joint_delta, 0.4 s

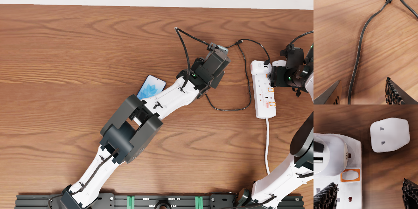R joints -24 115 77 -28 -11 -22, 434 -412 56, 45 0 -89, -1 -100 -1, 61. L joints -47 137 104 -12 -12 -12, 461 -166 63, 64 -34 -69, -48 -88 -1, 40. Camera 29 37 898, 33 -2 -94, 1 -100 2

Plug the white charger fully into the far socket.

R501528511513509514499 L531569547532552556501
